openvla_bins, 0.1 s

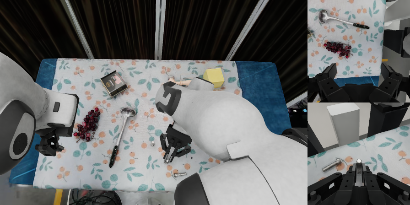R 59 214 799, -34 87 35, -90 -41 16, 10. L -253 82 572, -2 41 91, -4 91 -41, 85. Camera 869, 1 -38 -92

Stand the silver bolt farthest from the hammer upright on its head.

127 128 129 128 128 128 0 128 128 128 128 128 128 255
